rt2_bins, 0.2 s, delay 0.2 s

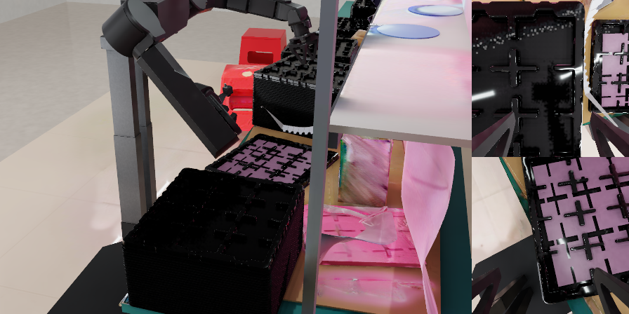R 271 117 146, 25 48 -84, 88 -47 0, 99. L 496 504 292, 31 -12 -94, -30 -95 2, 79. Base. Camera 786 -1639 899, -23 87 -43, 97 26 0

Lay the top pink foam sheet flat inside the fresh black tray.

1 128 128 128 128 128 128 0 128 128 128 128 128 128 51 128 128 128
